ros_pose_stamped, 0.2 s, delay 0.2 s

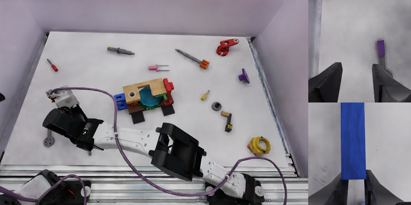R 267 290 65, 71 49 -50, 57 -82 -1, 16. L 248 454 246, 70 7 -71, 10 -100 0, 30. Camera -2 3 704, 46 -3 -89, 0 -100 3
right_pose: {position: {x: 0.2667, y: 0.2895, z: 0.0655}, orientation: {x: -0.828, y: -0.257, z: -0.474, w: 0.151}}
right_gripper: {position: 0.0158}
left_pose: {position: {x: 0.2478, y: 0.4538, z: 0.2457}, orientation: {x: -0.924, y: -0.044, z: -0.379, w: 0.018}}
left_gripper: {position: 0.0303}

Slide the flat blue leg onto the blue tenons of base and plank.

right_pose: {position: {x: 0.2671, y: 0.2881, z: 0.0619}, orientation: {x: -0.830, y: -0.258, z: -0.474, w: 0.144}}
right_gripper: {position: 0.0000}
left_gripper: {position: 0.0296}
